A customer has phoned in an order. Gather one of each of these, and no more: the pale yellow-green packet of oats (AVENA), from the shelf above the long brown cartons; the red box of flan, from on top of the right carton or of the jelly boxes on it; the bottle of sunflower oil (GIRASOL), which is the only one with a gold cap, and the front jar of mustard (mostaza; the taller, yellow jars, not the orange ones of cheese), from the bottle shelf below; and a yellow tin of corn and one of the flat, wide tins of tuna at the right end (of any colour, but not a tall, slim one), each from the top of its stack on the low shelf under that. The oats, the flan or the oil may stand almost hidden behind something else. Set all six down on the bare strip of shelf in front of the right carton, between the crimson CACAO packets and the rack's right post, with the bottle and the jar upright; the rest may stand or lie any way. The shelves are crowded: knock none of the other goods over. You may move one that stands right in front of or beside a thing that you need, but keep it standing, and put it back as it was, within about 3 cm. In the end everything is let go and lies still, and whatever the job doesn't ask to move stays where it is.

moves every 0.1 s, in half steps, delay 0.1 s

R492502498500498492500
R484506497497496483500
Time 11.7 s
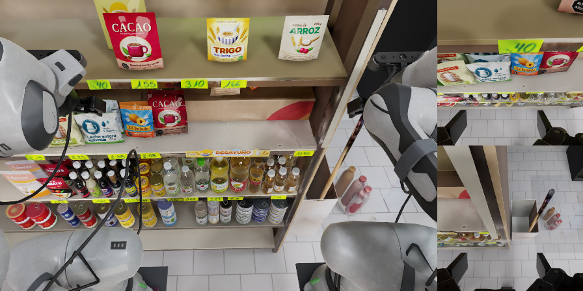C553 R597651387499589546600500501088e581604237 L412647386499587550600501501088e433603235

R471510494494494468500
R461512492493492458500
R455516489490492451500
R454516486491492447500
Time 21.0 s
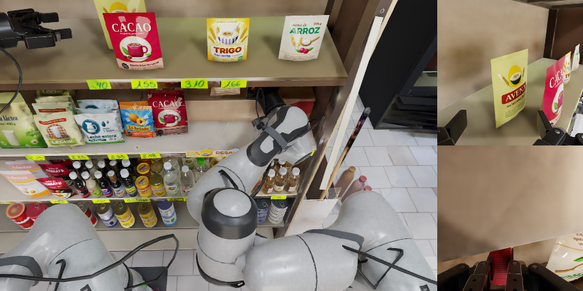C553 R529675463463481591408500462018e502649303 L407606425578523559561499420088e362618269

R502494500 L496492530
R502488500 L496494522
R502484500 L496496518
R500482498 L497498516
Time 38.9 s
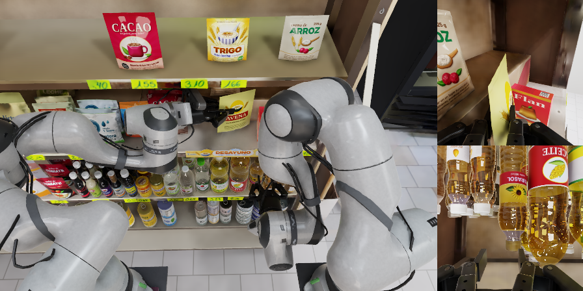C553 R542749400499521598400500499045e548618363 L511692434588527540542499409022e368648351

L519506486506506491490
L520510484504506493490
L518510483504506493490
L518508483503506495490
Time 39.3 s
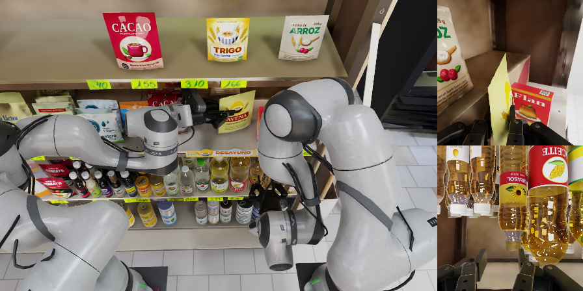C553 R542749400499521598400500499045e548618363 L511693434588525540542499409022e368651351

L516508483503506495490
L516506483505506495490
L516506483505506497490
L516506483503506496490e498520500
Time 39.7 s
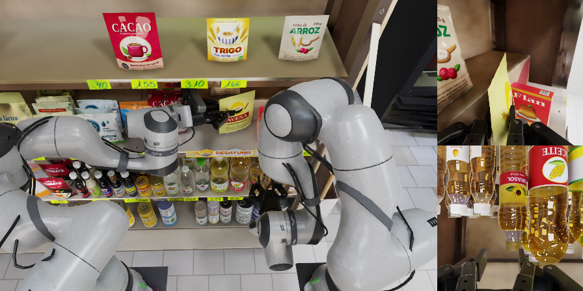C553 R542749400499521598400500499045e548618363 L511693434588524540541499409022e368653351

L515504485503506496490
L513502486501506496536
L509502488498504498536
L506502491498502500536
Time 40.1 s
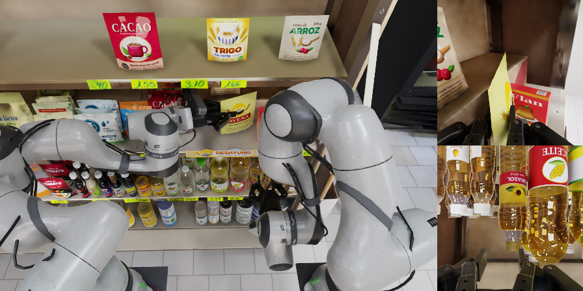C553 R542749400499521598400500499045e548618363 L513693432589522539540500408027e367655351

L501498496500500500527
L500496500500500500518
L497496504500500500509
L497496504
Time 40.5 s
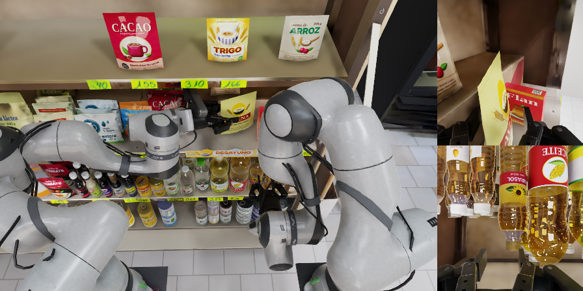C553 R542749400499521598400500499045e548618363 L513694431590522538539499408058e367656351

L497496504
L497496504
L497496504
L497498504
L497498504
L497498504
L498498502
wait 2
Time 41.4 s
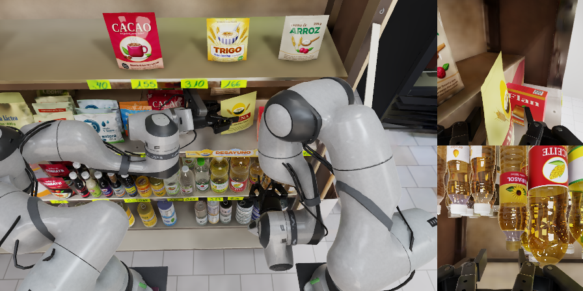C553 R542749400499521598400500499045e548618363 L513694432590522538539499408058e367656351

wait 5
L477492491
L454484484
L430474473
L414470462
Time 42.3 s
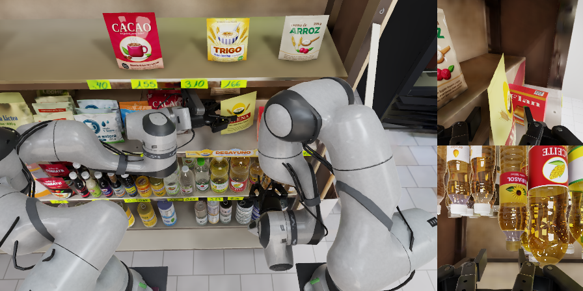C553 R542749400499521598400500499045e548618363 L510692432590521538539499408058e365654348

L421476459
L437484438491498504500
L456490419483498505500
L469490404479496504500
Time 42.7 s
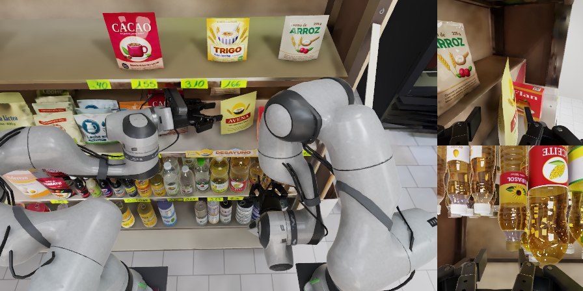C553 R542749400499521598400500499045e548618363 L499688427590521538540498408058e357649337

L468498397470496506500
L458504399464496507500
L454510415464496507500
L443516421460496508500
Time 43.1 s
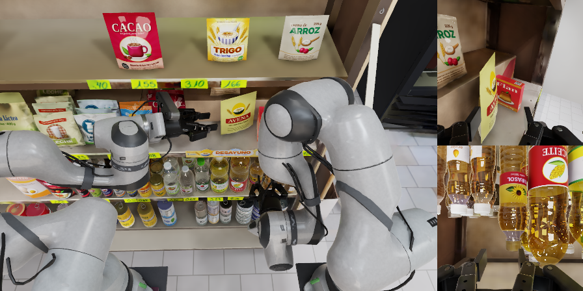C553 R542749400499521598400500499045e548618363 L494686412589527536541483410058e354638324

L434522425453494509500
L446520444463494509500
L442522447461492510500
L440524447457492511500
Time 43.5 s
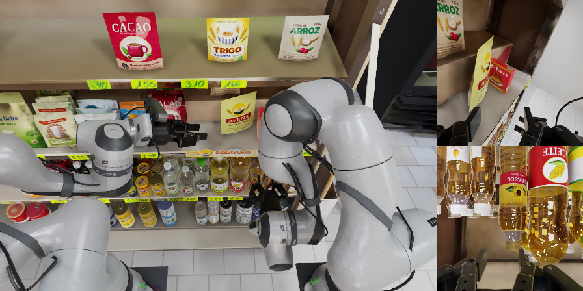C553 R542749400499521598400500499045e548618363 L485688403588535531543466416058e355623308

L436522446451490510500
L427524448449488510500
L424528452447484511500
L425526456447482511500
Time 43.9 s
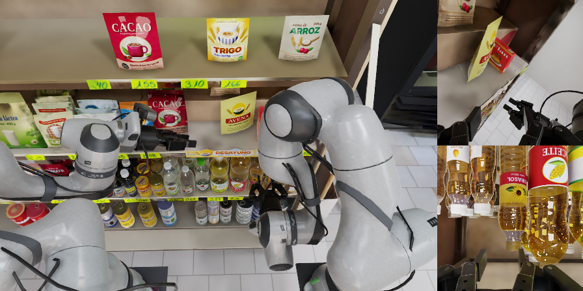C553 R542749400499521598400500499045e548618363 L476691395586545525548447430058e363608294

L431522461449480510500
L433518468451478508500
L438512475453474509500
L443508480454474507500
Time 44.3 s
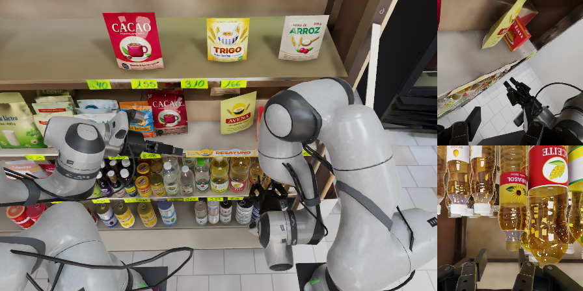C553 R542749400499521598400500499045e548618363 L465695388582555519556432453058e376596283

L446502485458472507500
L449500489460472508500e579456465
L450498494461470508500e574462470
L452496496462468506500
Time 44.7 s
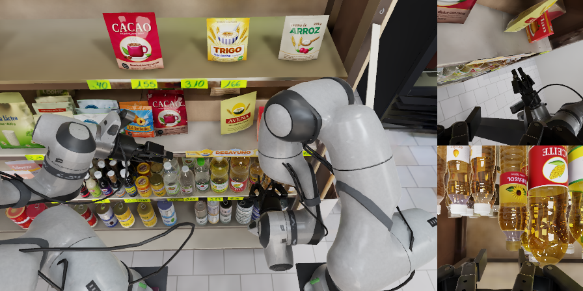C553 R542749400499521598400500499045e548618363 L458697384577562516564426480058e386589277

L455496501464466507500
L456494503466466505500
L460494504466466505500
L460496504468466506500
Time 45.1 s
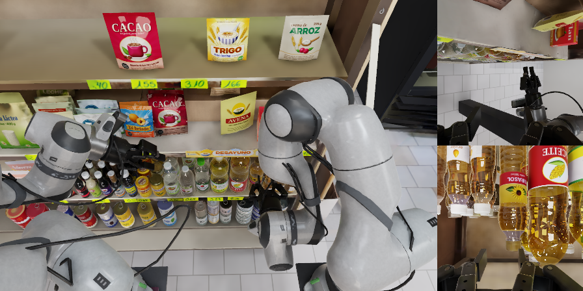C553 R542749400499521598400500499045e548618363 L452699381572568514567427510058e395585275

L462496506469466504500
L462498506471466504500
L463500509471464504500
L465500509471464504500
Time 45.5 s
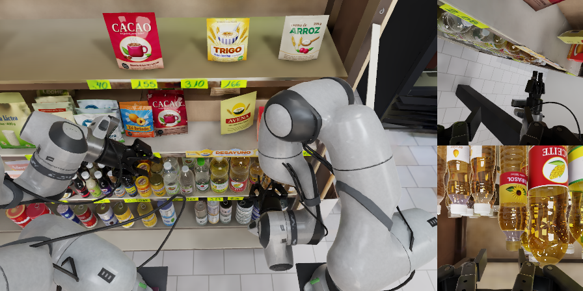C553 R542749400499521598400500499045e548618363 L447702379568572513564433538058e401583275

L467502510471464502500e542484507
L467504511473464503500e540484512
L467506513473462501500
L470506518474462499500
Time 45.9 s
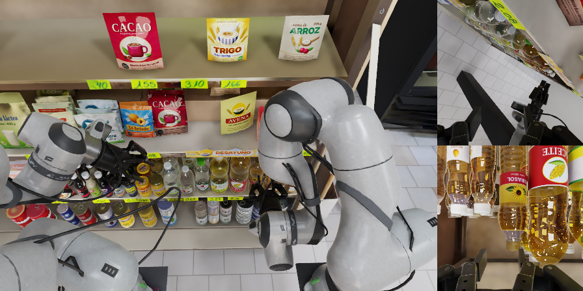C553 R542749400499521598400500499045e548618363 L442706376564576511555445563058e406581277

L473508521474460497500
L474508525474460497500
L476512528475460495500
L475514532477458495500
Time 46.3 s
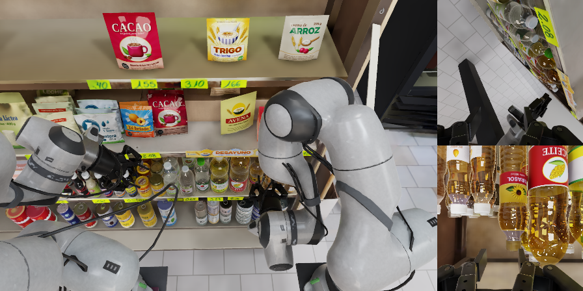C553 R542749400499521598400500499045e548618363 L439711374563577509539459582058e409579282

L475518534477458495500
L472522535479458494500
L470528537479456494500
L468534538481456492500
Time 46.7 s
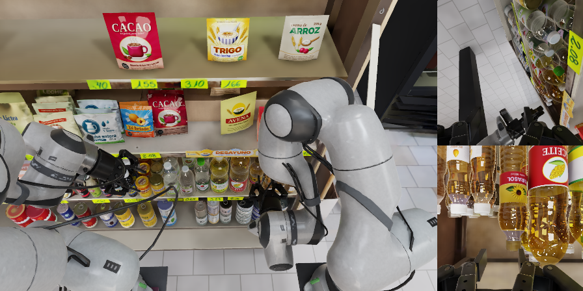C553 R542749400499521598400500499045e548618363 L437715374563577509521472594058e412577289

L467540540483454492505
L468546544484454490505
L470552547488454491500
L469558549489454492500
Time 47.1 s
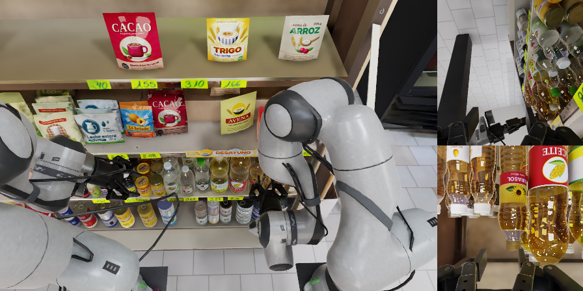C553 R542749400499521598400500499045e548618363 L434724374565574514492488599063e416576303

L469566553494454491500
L466574556498456489500
L463584562504456491500
L458592565508458491500
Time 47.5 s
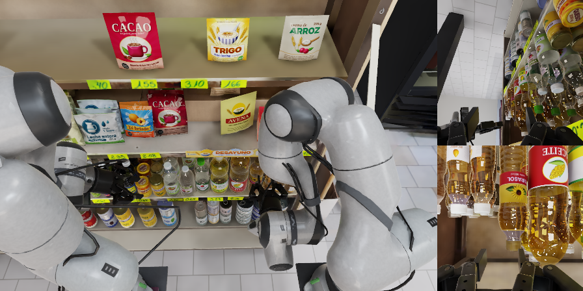C553 R542749400499521598400500499045e548618363 L433733378567570526464499593063e422580322

L460572555511472498500e533560634
L460574557513474499500e518570628
L462574564517470495500
L468560563519474496500
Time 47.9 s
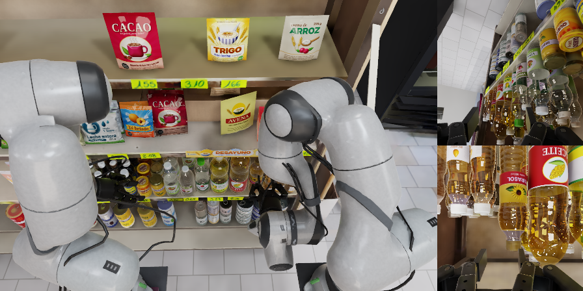C553 R542749400499521598400500499045e548618363 L430743381565567535450504586063e427588340

L467570562519472498500
L468576567521470498500
L470568565521474498500
L470568563520476500500
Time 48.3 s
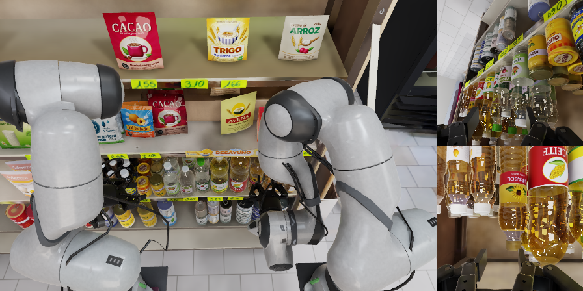C553 R542749400499521598400500499045e548618363 L428753387562561548435506576063e427599354

L469560561520478502500
L471552561522480503500
L474542558522484504500
L475532552521488506500
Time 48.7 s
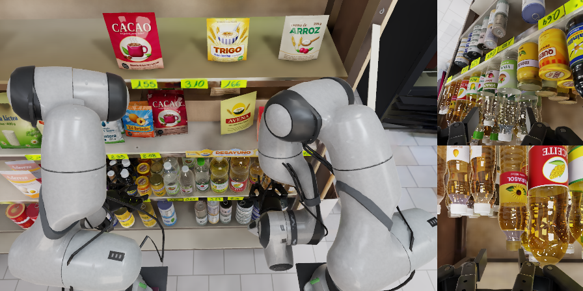C553 R542749400499521598400500499045e548618363 L426762391559556558427508567063e424611364

L473524550519490508500e470530516
L476516546518492510500e474520509
L476510546518492512500
L476506546518492512500
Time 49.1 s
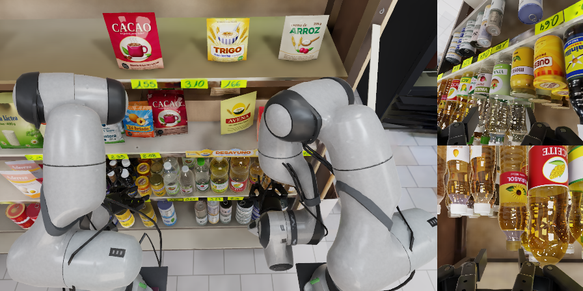C553 R542749400499521598400500499045e548618363 L425767393557553562423509563063e421617368

L478506545518492512500
L479506543518494512500
L480502539518496514500
L480498537516498513500
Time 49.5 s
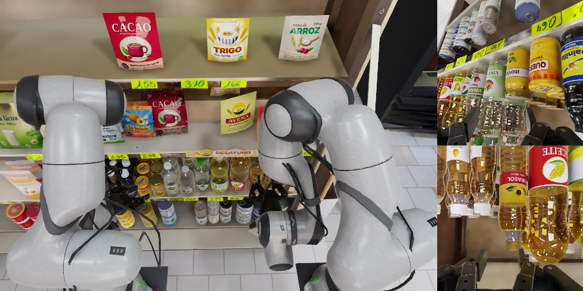C553 R542749400499521598400500499045e548618363 L425769395555552565421509560063e420620369

L480494535515498515500
L480490535515500515500
L481488533515500515500
L481488533515500515500
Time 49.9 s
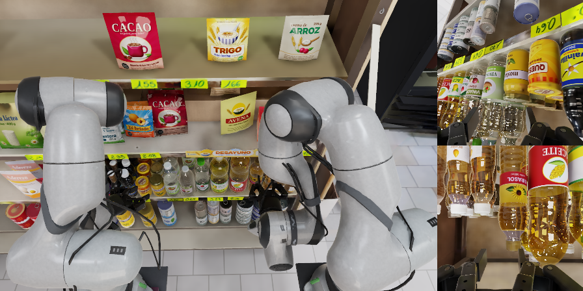C553 R542749400499521598400500499045e548618363 L425770396555551566420509559063e419622370

L486488528514500513500
L492488519510500510500
L496490511505500507500
L499490504
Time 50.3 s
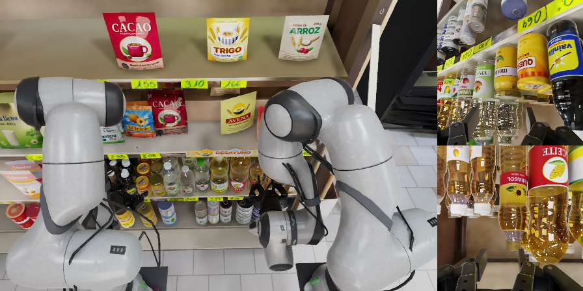C553 R542749400499521598400500499045e548618363 L423770399552550569420502559063e419621370

L500492500
L501496496
L499500494
L499502494
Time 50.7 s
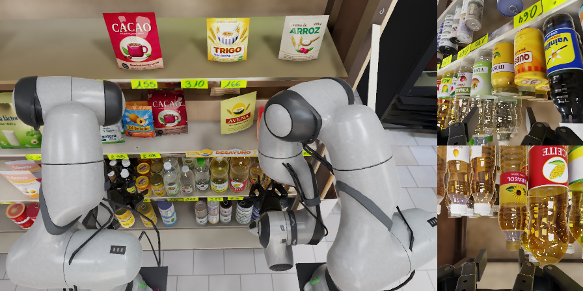C553 R542749400499521598400500499045e548618363 L422769400551550570420500559063e419620369

L501502496
hold
hold
hold
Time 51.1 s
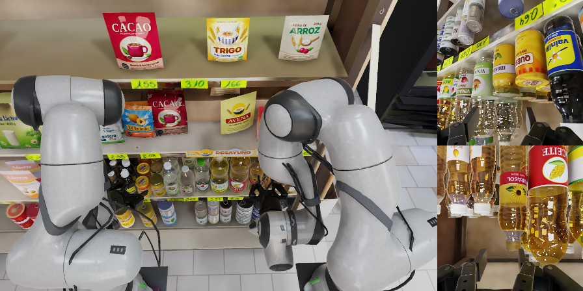C553 R542749400499521598400500499045e548618363 L422769400551551569420500559063e419620369

hold
R495500523502498500500 L511512517
R491500545504498499500 L524524534
R488502567508490500500 L538538553
R489504581511486498500 L544548562
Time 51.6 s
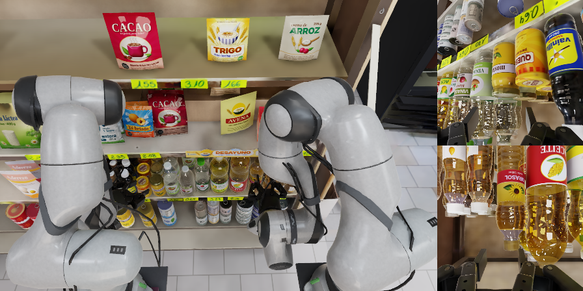C553 R541748402497519598400499498045e548619363 L424769402550551570419500559063e419620369

R494508566507488497500e481508494 L534546550
R494512558509480498500e465516491 L529550539
R485514550509472498500 L524550532
R480514547510468502500 L520550531
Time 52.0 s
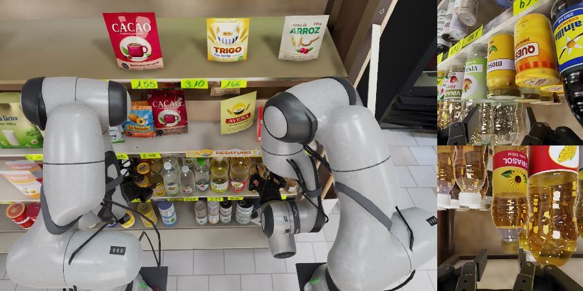C553 R540748413488513598401500488045e547620363 L430773410550550570419498559063e422622371

R484512546509470504500e437536479 L521548529
R493510535507480504500e434530472 L516540522
R488508528505482503500 L515538517496502497500
R481506521505482503500 L513536515
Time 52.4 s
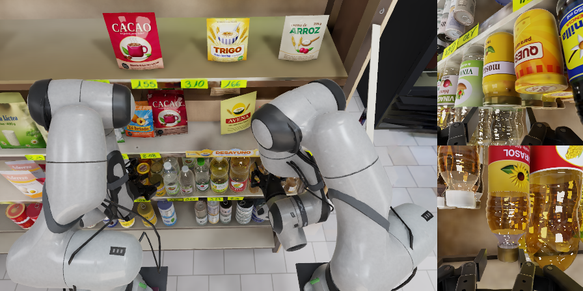C553 R539748418478509597403501478045e541623361 L432776413550550570419498559063e423625372

R485504521503484505500e441526467 L513536515
R496504522503488505500e442526465 L512534513495502497500
R496504518502492502500 L509530508495502497500
R494506511 L505526505495502497500
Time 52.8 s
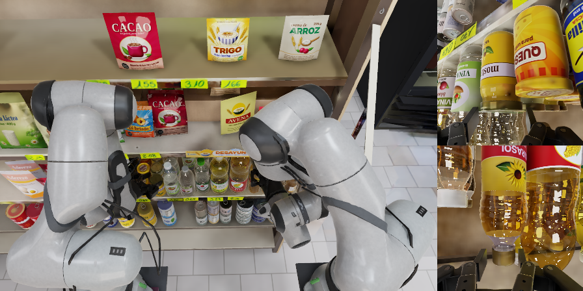C553 R537749419471507595404501470045e535626358 L433777415551550570420498559063e424626372

R500504510 L504524503
R505504513 L504524501
R509502514 L504522501
R506502511 L504520499
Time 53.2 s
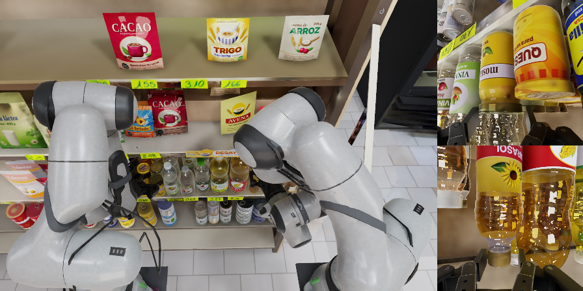C553 R537749419469507595405501468045e532627356 L434778416551550570420499560063e424627373

R503504507 L502516500
R500504502 L498508500e497508504
R498502500500500502460 L494502501500500500460e494502501
R500502500500500500460 L494496501502498500460
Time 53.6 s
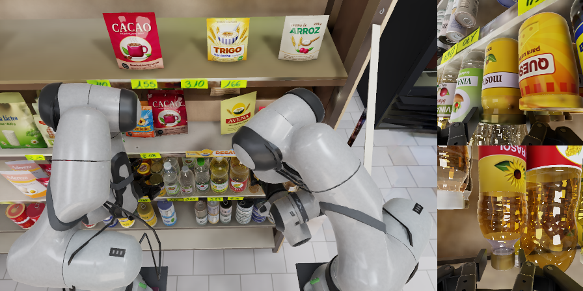C553 R537749421469507595405500469042e531627356 L435781416552551568420501560061e425629374

R500500500500500500460 L496494499502498500460
R502500500500500500468 L496494499502498500460
R502500500500500500470 L496494499502498500460
R502500500500500500470 L496494499502498500460
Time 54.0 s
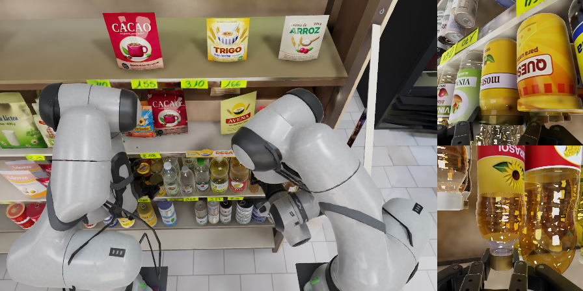C553 R537749421469507595405500469030e531628355 L434781416552551569420500560054e425630374

R502500500500500500470 L496494499
L496494499
L498494500
L498494500
L500494498
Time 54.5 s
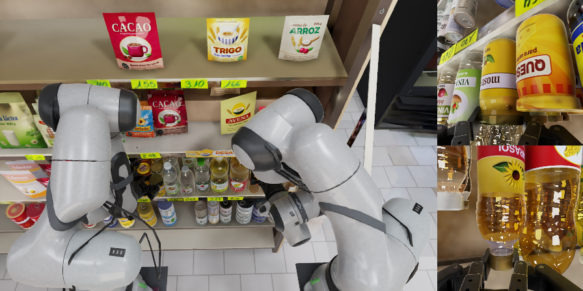C553 R537749421469507595405500469030e531628355 L434781416552551569420501560054e425630374

L500494498
L500494498
R500490500 L500486498
R500480500 L502476500
R500480500e485484476 L504476501
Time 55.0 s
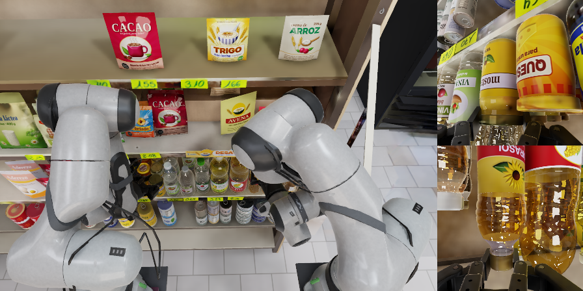C553 R537749421469507595405500469030e531628355 L434781415551551569419500559054e424629374

R500480500e485484476 L505478503
R498480498 L505480505
R497480495 L505484507
R497480495 L507484508
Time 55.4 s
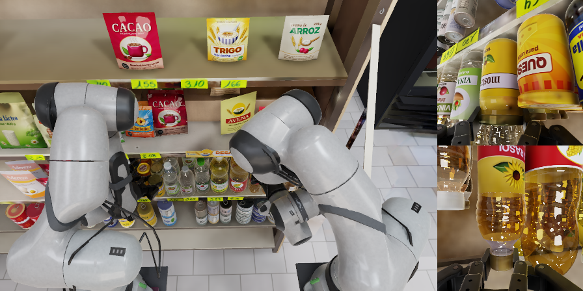C553 R537749421469507595405500469030e529627354 L433780415551551570419500559054e424628373

R498480498 L505486507
R498480500 L505490503
R496480501 L506496501
R495482503 L505500497
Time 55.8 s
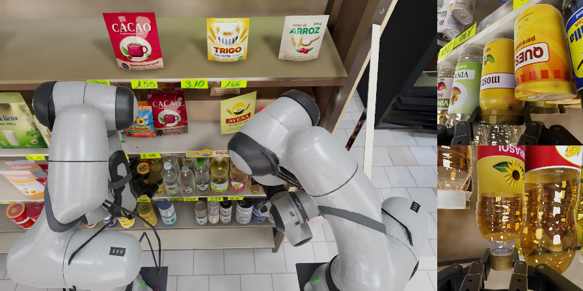C553 R537748420469508595405500469030e529627353 L433778416550550570419499559054e424627373

R497486504 L505504497
R500492502 L505504497
L505504497
L502504498
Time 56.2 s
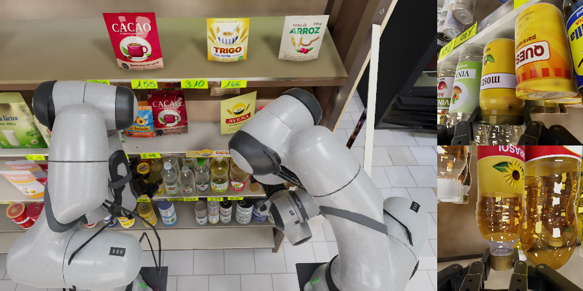C553 R537746421469507595405499469030e529625352 L434778416551550570419499559054e424627373

R500504500
R500504500
R500504500
hold
R500504492500508500490 L498502479
R501504484500516500490 L498500461
